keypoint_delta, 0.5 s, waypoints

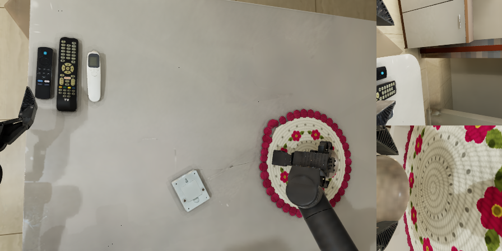R 709 797 -72, 77 62 -12, 16 0 99, 99. L -223 677 139, 12 29 95, 99 0 -13, 108. Camera 853, 27 96 6, 96 -27 0

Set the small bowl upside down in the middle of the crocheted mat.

R484532496502499511498501489
